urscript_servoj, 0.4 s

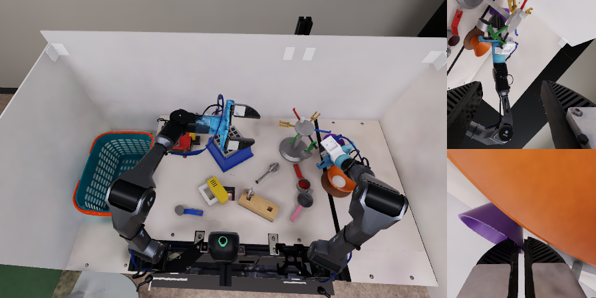R joints -25 105 -50 -73 -24 16, 447 -389 204, 77 7 -63, -44 77 -46, 5. L joints -18 101 -85 -78 62 -32, 359 -47 450, 15 -95 -27, 62 -12 78, 74. Camera -89 29 1077, 50 3 -86, 4 -100 -1
servoj([-0.4405, 1.8287, -0.8665, -1.2688, -0.4217, 0.2723]) # right
rq_move(241) # right
servoj([-0.3208, 1.7576, -1.4893, -1.3532, 1.0767, -0.5629]) # left
rq_move(59) # left

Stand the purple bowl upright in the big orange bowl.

servoj([-0.4454, 1.7408, -0.9100, -1.5729, -0.4028, 0.5962]) # right
rq_move(255) # right
rq_move(57) # left
